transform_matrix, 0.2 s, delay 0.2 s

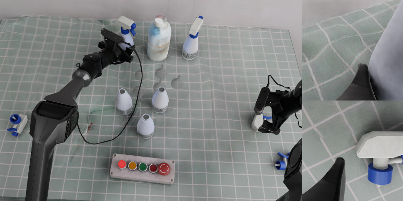R 346 -395 65, 7 12 -99, 88 -47 0, 96. L 637 90 43, 78 -44 -44, -49 -87 0, 55. Camera -2 3 861, 44 -2 -90, 2 -100 3
right matrix: 0.465 0.883 0.066 0.346 0.875 -0.469 0.121 -0.395 0.138 0.002 -0.990 0.065; gripper: 0.096
left matrix: 0.386 -0.493 0.780 0.637 -0.221 -0.870 -0.440 0.090 0.896 -0.002 -0.444 0.043; gripper: 0.055

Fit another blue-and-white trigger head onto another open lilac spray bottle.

right matrix: 0.459 0.887 0.048 0.347 0.879 -0.461 0.123 -0.392 0.131 -0.014 -0.991 0.038; gripper: 0.097
left matrix: 0.381 -0.497 0.780 0.637 -0.219 -0.868 -0.446 0.089 0.898 -0.001 -0.440 0.045; gripper: 0.044
